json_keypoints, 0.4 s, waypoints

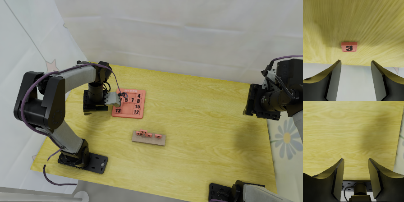R 264 -285 211, 46 3 -89, 2 -100 -2, 45. L 217 370 44, -15 21 -96, -93 -37 7, 54. Camera -86 -3 781, 48 11 -87, 23 -97 0
{"right": {"points": [209.2, -287.7, 318.0, 263.7, -252.2, 212.2, 264.9, -316.9, 210.8]}, "left": {"points": [235.2, 344.6, 159.7, 182.4, 356.5, 46.4, 250.7, 384.1, 41.5]}}

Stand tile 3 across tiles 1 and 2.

{"right": {"points": [209.1, -287.7, 318.2, 263.5, -251.6, 212.3, 264.7, -317.6, 211.0]}, "left": {"points": [236.7, 341.8, 159.4, 189.9, 358.6, 44.1, 259.6, 383.4, 43.1]}}
